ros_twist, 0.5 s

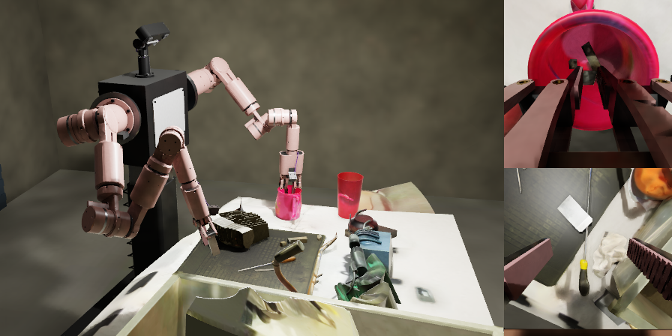R 391 -432 174, 29 3 -96, 64 -75 17, 81. L 418 224 69, -5 9 -99, -89 -46 0, 17. Camera 940 -1614 885, -32 88 -34, 94 34 0

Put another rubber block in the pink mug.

right_twist: {linear: {x: 0.000, y: 0.000, z: 0.000}, angular: {x: 0.00, y: 0.00, z: 0.00}}
right_gripper: {position: 0.081}
left_twist: {linear: {x: 0.000, y: 0.001, z: -0.002}, angular: {x: 0.00, y: 0.00, z: 0.01}}
left_gripper: {position: 0.032}
